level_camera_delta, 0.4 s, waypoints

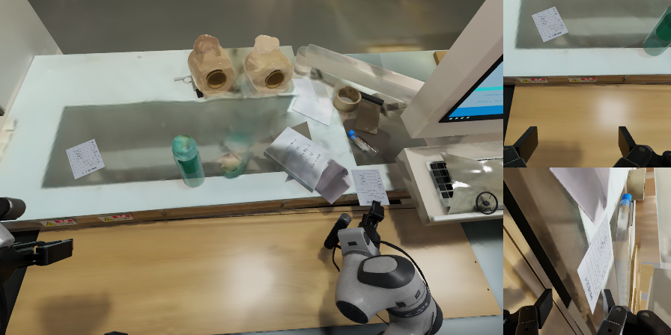R 386 779 309, 45 37 81, 17 -93 32, 60. L -372 525 132, -4 90 43, 100 0 8, 88. Camera 893, 2 86 51, 100 -3 0

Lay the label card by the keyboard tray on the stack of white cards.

R503494501503499499501
